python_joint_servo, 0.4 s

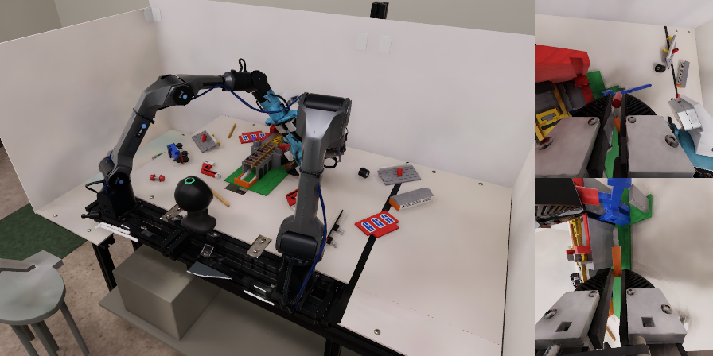R joints 8 107 -55 75 41 -41, 368 -68 184, 27 69 -67, -2 -70 -72, 13. L joints -29 130 -114 -29 53 -1, 463 -59 233, 24 -56 -80, -29 -82 49, 13. Camera -543 -509 840, 71 40 -57, 49 -87 0
right.servo_j([0.140, 1.868, -0.962, 1.302, 0.710, -0.724])
right.gripper.move(0.013)
left.servo_j([-0.497, 2.263, -1.986, -0.514, 0.920, -0.016])
left.gripper.move(0.013)

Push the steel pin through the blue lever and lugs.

right.servo_j([0.148, 1.873, -0.969, 1.329, 0.684, -0.738])
right.gripper.move(0.000)
left.gripper.move(0.000)
